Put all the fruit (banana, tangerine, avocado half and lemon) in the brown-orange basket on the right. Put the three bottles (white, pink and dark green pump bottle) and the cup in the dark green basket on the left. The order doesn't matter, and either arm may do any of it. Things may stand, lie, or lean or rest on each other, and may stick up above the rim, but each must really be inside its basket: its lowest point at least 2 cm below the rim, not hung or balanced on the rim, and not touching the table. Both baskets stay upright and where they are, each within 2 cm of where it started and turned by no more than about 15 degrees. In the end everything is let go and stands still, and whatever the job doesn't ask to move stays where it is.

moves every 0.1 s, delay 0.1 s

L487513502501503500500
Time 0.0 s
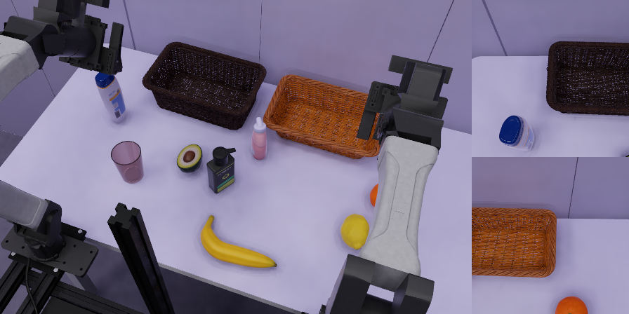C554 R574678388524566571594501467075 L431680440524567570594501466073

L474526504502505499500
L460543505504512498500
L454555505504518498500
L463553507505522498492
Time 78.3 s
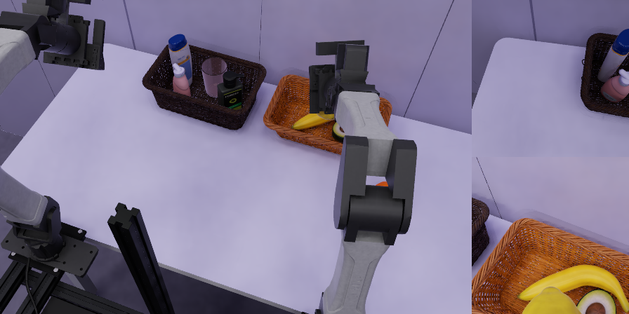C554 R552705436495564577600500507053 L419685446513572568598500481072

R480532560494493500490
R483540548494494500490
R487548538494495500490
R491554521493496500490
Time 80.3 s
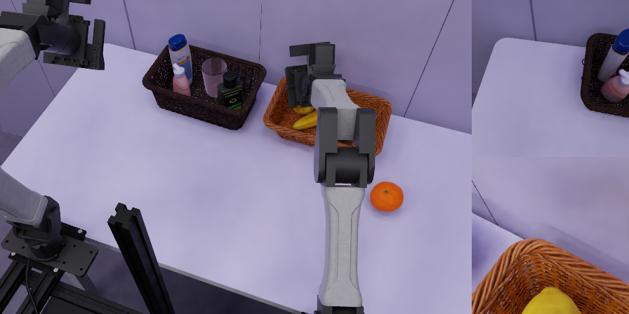C554 R545735462488569571599501515053 L419685446513572568598500481072

R500496501
R500496501
R500496501
R500496501
R500496501
R500496501
R500496501
R500496501
R500496501501501500519
R500496501501501500519
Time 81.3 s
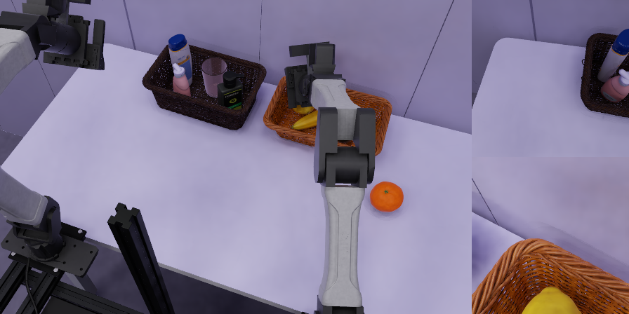C554 R545735462488569571599501516053 L419685446513572568598500481072

R500496501501501500519
R501496501
R501496501
R501497501
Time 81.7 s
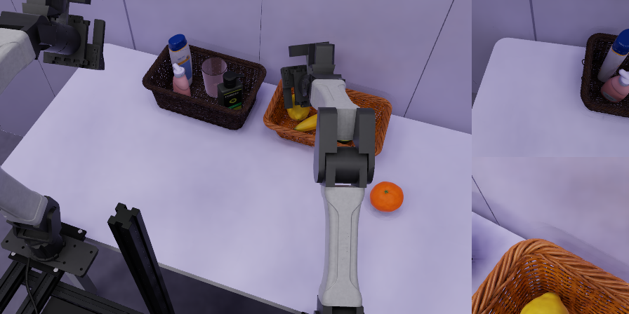C554 R544735462488569571599501516071 L419685446513572568598500481072

R501497501
R501497501
R501485497
R501473493
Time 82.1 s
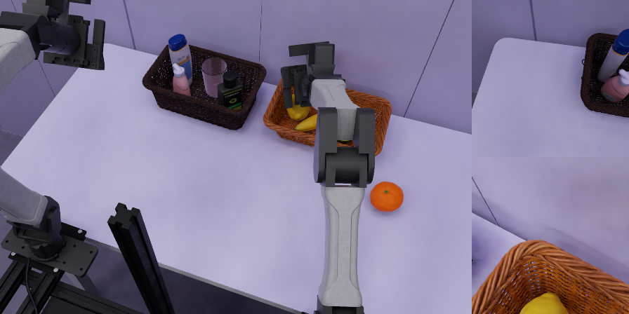C554 R544735463488569571599501516071 L419685446513572568598500481072

R503456483
R505443474
R513450459497503500500
R519464449496505500500
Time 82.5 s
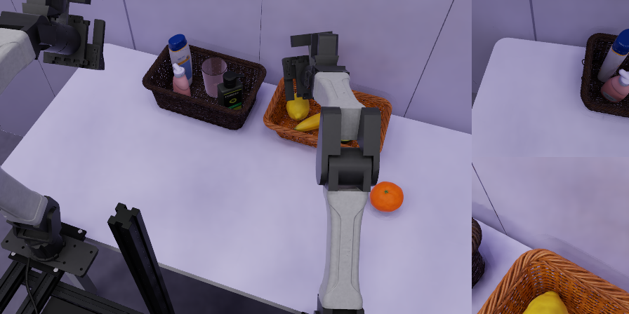C554 R544721460488566574599500516071 L419685446513572568598500481072

R528489432491509500500
R539507422489513500500
R547516419488518500500
R549515421490520500500
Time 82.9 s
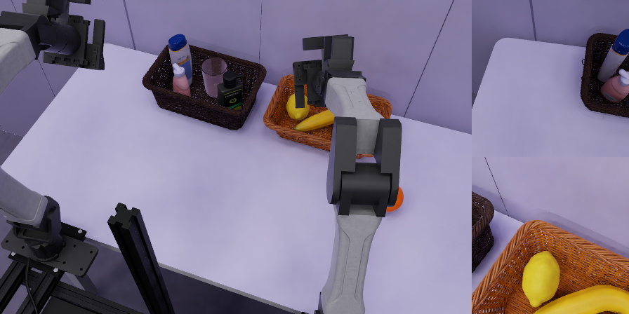C554 R550713439493570571600501509071 L419685446513572568598500481072

R547508426492521500500
R545505427494521500500
R544505427494520500500
R543508425493520501500
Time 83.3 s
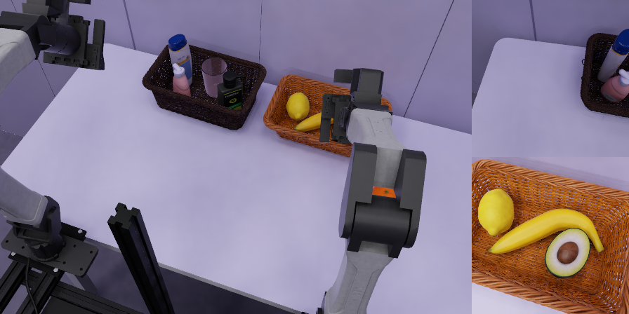C554 R564716413506576564599501489071 L419685446513572568598500481072

R541511426492518502500
R538514425491516502500
R531517434491511502500
R524518443492507503500
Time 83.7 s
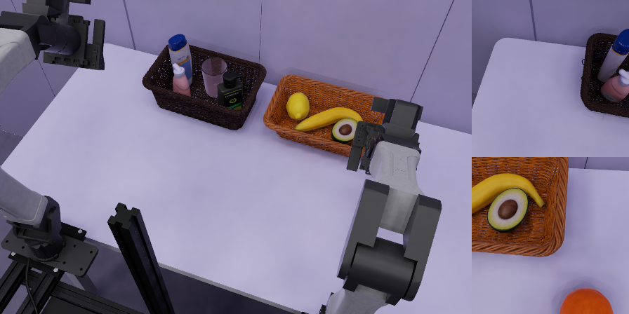C554 R577716392519578560595501469071 L419685446513572568598500481072

R516524467493502502500
R510529485494499503500
R504530499496497503500
R503530507497497502500
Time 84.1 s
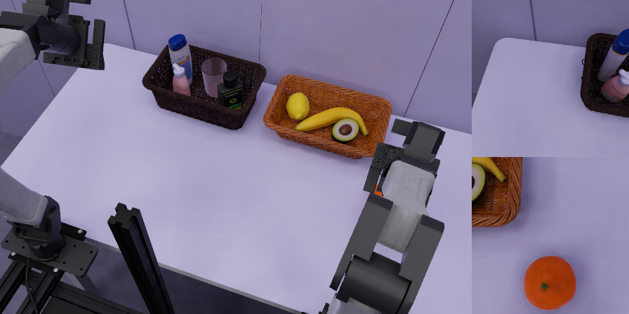C554 R584720382523581555593499463071 L419685446513572568598500481072

R501523505498498502500
R501515502
R500510499
R499509498
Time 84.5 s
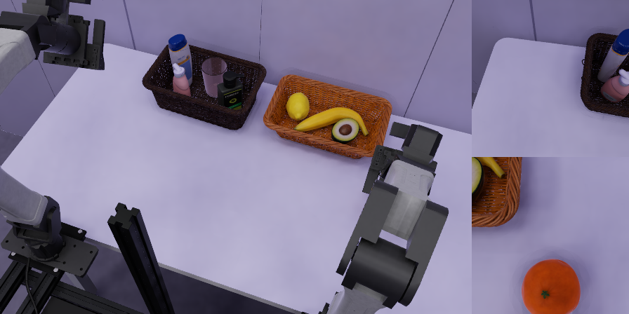C554 R584725384522581555593500463071 L419685446513572568598500481072

R498510497497498502500
R498511496497498502500
R498510496497498502500
R498508496
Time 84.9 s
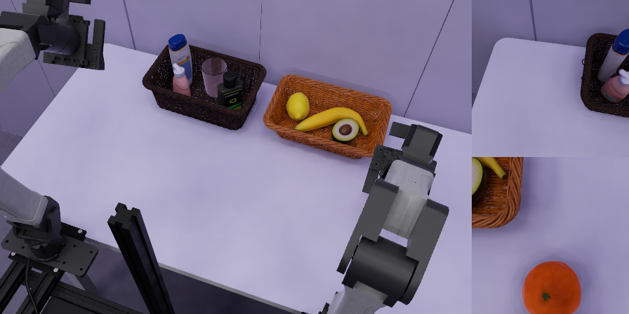C554 R584725384521581555593500464071 L419685446513572568598500481072

R500504497
R501501499
hold
hold
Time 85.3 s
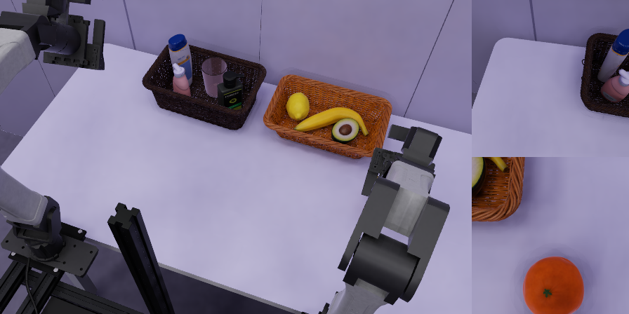C554 R584727383519582554594500466071 L419685446513572568598500481072

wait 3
R503505505
R505509511
R509516519
R513517527
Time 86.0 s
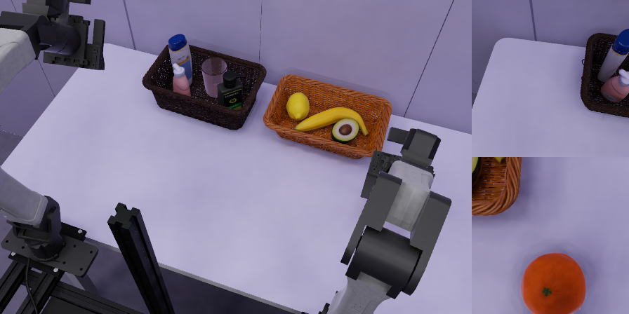C554 R584731383518584551594501465071 L419685446513572568598500481072

R514513531505501497500
R514510531507501496500
R511506527507501496500
R510504524507501496500
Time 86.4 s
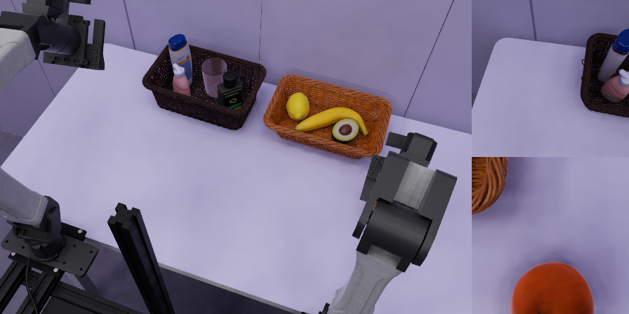C554 R586740387517586549594501465071 L419685446513572568598500481072

R509500521506501496500
R509498519506501496500
R507495517505501497500
R506494515505501497500
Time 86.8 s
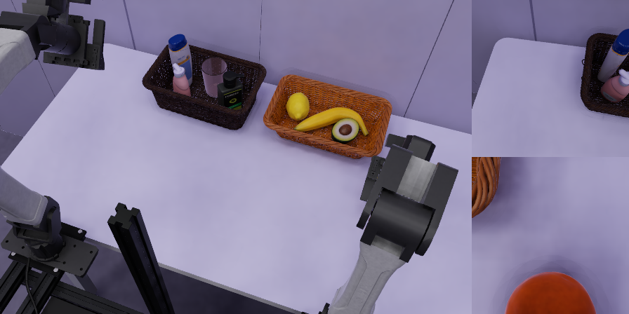C554 R587743389518584551594501465071 L419685446513572568598500481072

R505493513504501498500
R505493511503501498500
R504493511503501498500
R504493511503501498500
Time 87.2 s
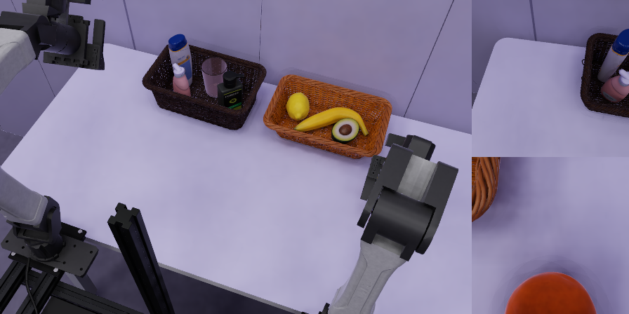C554 R588743390518584551594501465071 L419685446513572568598500481072

R504494509503501498500
R502495507
R500498504
hold
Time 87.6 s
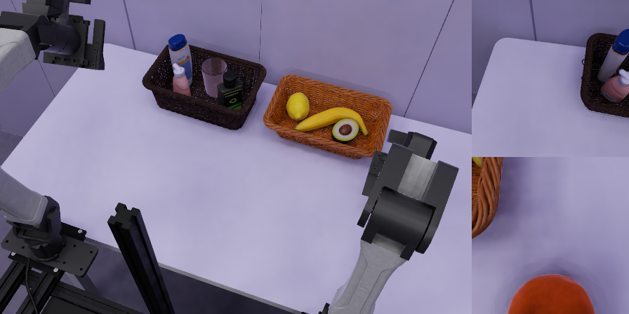C554 R589742392519582554594501465071 L419685446513572568598500481072

hold
hold
hold
hold
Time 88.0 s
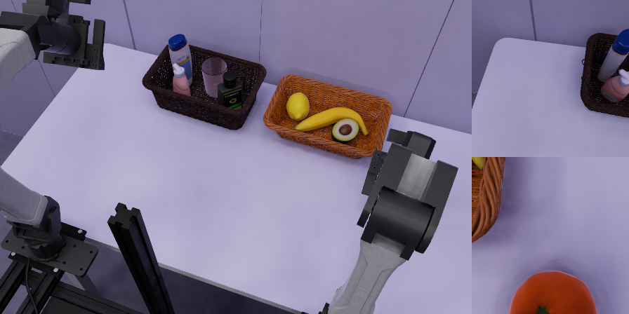C554 R589741393520582554594501465071 L419685446513572568598500481072

R502500505
R505500511
R506500514
R504500512
R501502504
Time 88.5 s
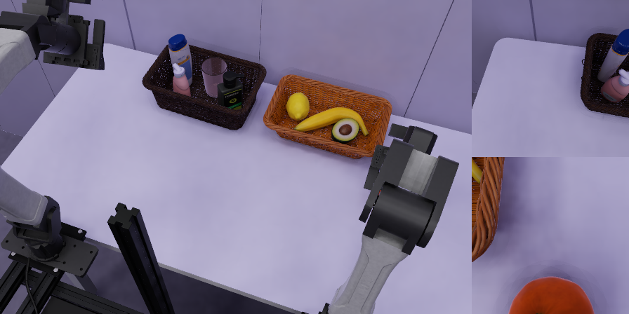C554 R591741397520581555594500465071 L419685446513572568598500481072

R498503498
R497504494497500502460
R497504494497500502460
R497504494497500502460
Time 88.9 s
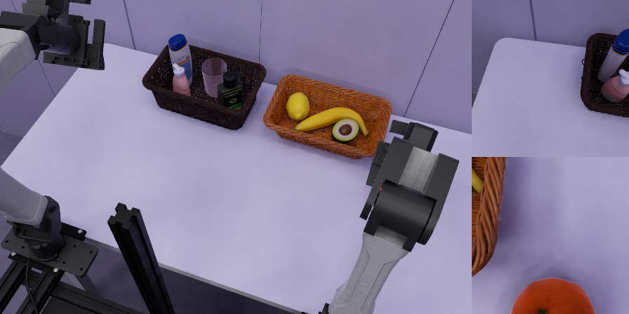C554 R591741399521580556594500465065 L419685446513572568598500481072

R497504494497500502460
R497504494497500502460
R497504494497500502460
R497489494
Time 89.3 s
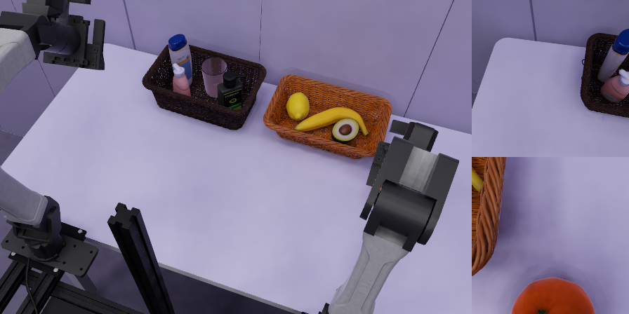C554 R591740399520581555594500465064 L419685446513572568598500481072

R497474495
R497450496
R499427499
R496418512504500498490
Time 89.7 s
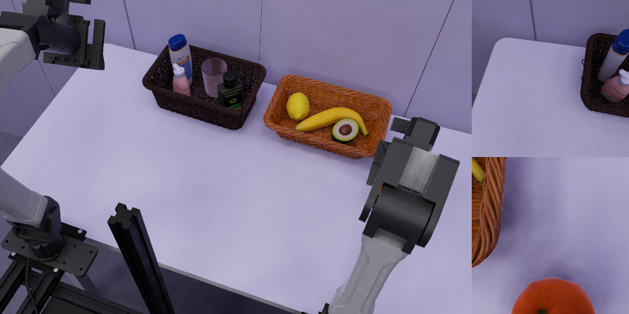C554 R590736396518585550594501465064 L419685446513572568598500481072

R490423521505500498490
R475446535
R463465544
R457483556497501501490
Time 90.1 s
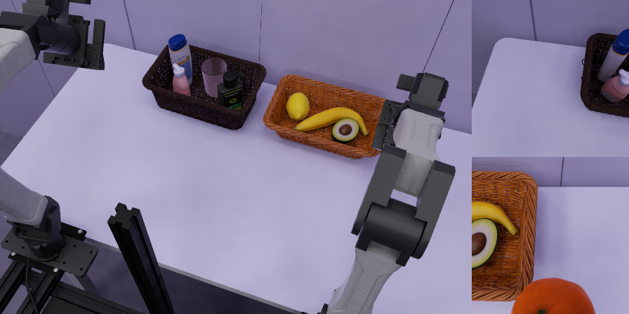C554 R587712407520580556594501466064 L419685446513572568598500481072

R457496563497503501490
R462506560497505501490
R468509557497506501490
R476516547499506500490
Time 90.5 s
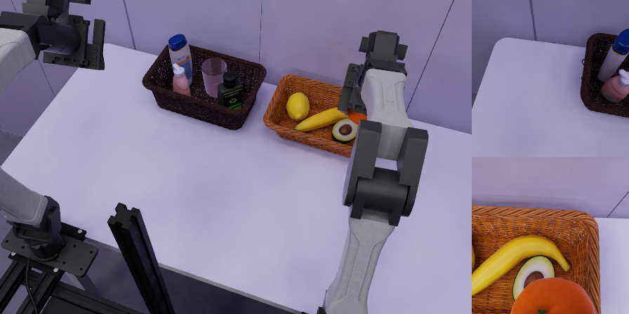C554 R572710430517582555595501469064 L419685446513572568598500481072

R482522540500505499490
R489532524499504499490
R494538518500504499490
R499533512501503499490
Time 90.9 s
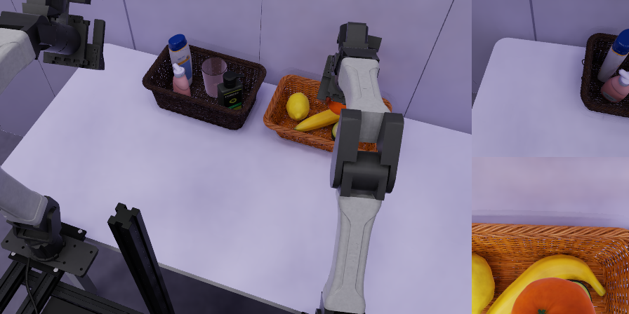C554 R564719442518584552594500467064 L419685446513572568598500481072

R502526512504502499490
R503519511505501499490
R502516510505501499490
R502511510505501499490
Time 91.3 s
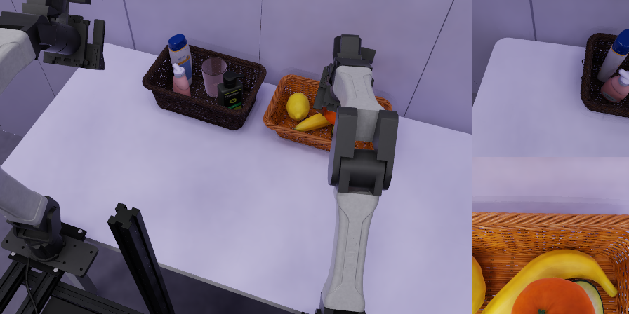C554 R564727442519585550594500465064 L419685446513572568598500481072

R502507508504501499490
R502504507504501499490
R502503506504500498490
R502504506503500498490
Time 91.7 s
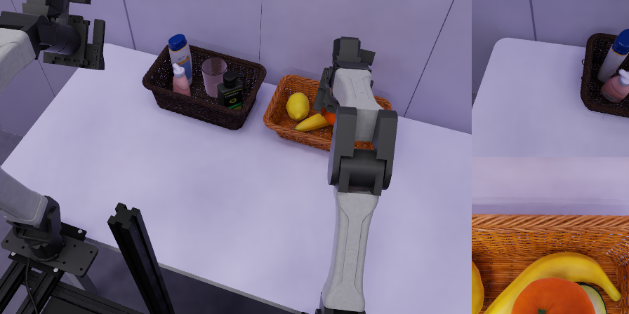C554 R564729443519584551593501465064 L419685446513572568598500481072

R502503505503500499490
R501501505
R501501504
hold
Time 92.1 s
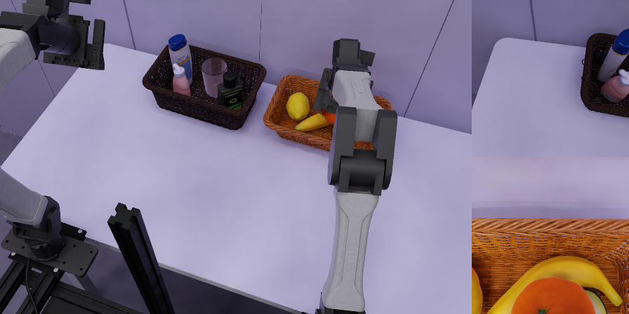C554 R564730444520583553593501464064 L419685446513572568598500481072

hold
hold
hold
hold
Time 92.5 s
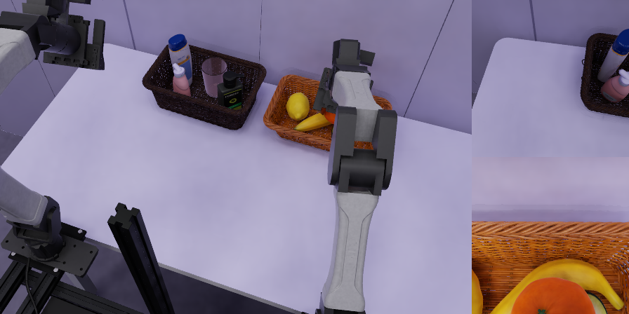C554 R565730445520582554593501464064 L419685446513572568598500481072

hold
R500500498499500500514
R500500498499500500511
R500500499499500500511
hold
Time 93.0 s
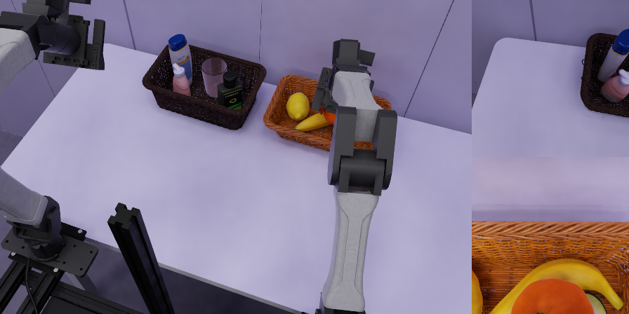C554 R565730445520582554593501464074 L419685446513572568598500481072

hold
hold
hold
hold
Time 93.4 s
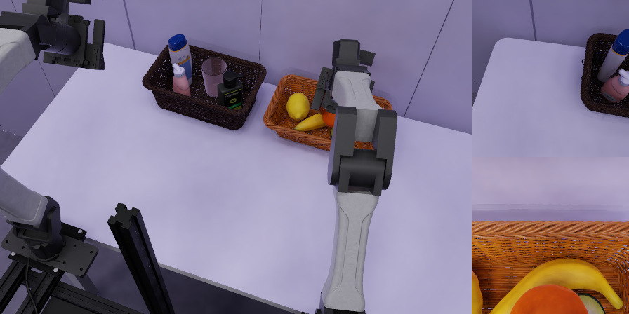C554 R565730445520582554593501464074 L419685446513572568598500481072

R499487497
R498475495
R496454490
R494435486
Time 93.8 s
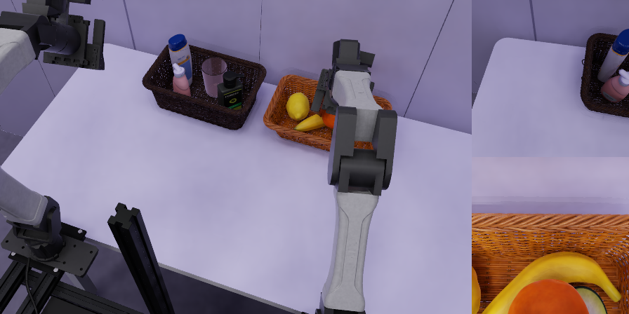C554 R564730443520584551593500464074 L419685446513572568598500481072

R492427479504500499500
R491423474507500499500
R490433465507500499500
R489450453504501500500
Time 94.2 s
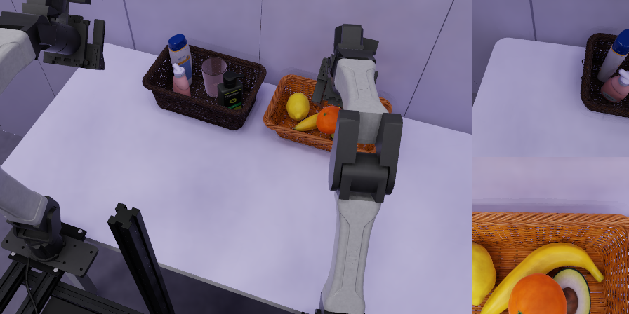C554 R562714437520583552594500465074 L419685446513572568598500481073

R489469450
R490479453
R492483464
R493483471
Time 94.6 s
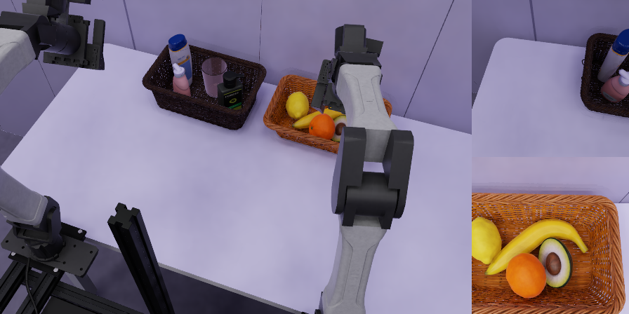C554 R559705423520583552594499465074 L419685446513572568598500481073

R496484483503501500500
R497486491503501500500
R498489495503501500500
R498490496503501500500
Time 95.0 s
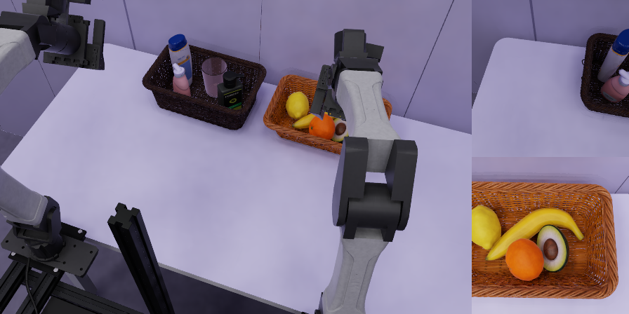C554 R558703418520584551594499465074 L419685446513572568598500481073

R498490496503501500500
R498490496503501500500
R499490498503501500500
R499492500
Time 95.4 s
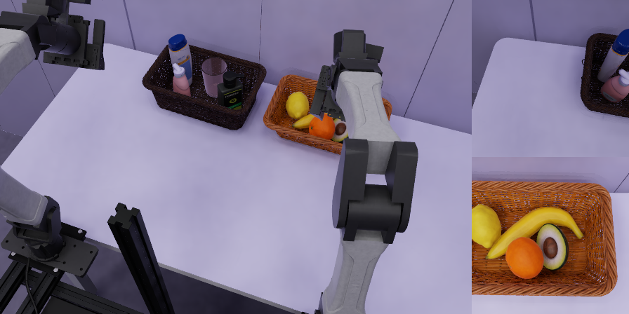C554 R558702417520583552594499465074 L419685446513572568598500481073

R500497500
hold
hold
hold
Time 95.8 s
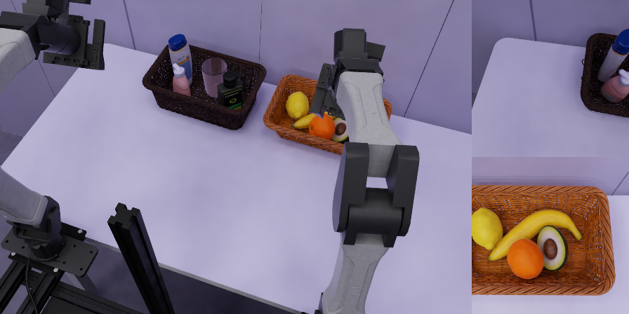C554 R558700416521582553593500464074 L419685446513572568598500481073

R500499502
R500499502
R500499502
R500499502
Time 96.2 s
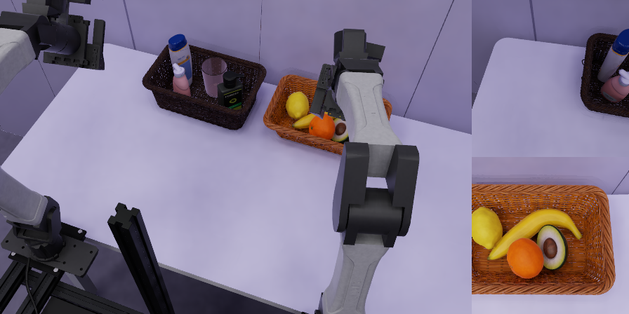C554 R558701416521583553593500464074 L419685446513572568598500481073

R500500502
R500499502
R500499502
hold
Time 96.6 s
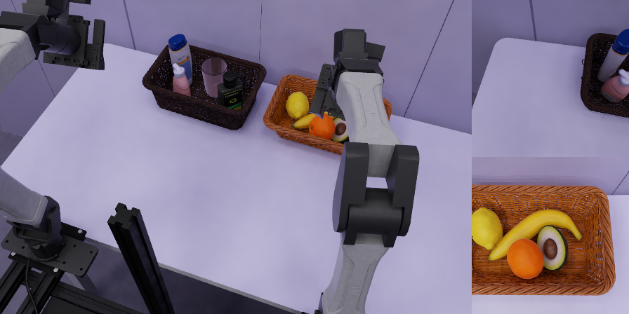C554 R558701416521582553593500464074 L419685446513572568598500481073

hold
hold
hold
hold
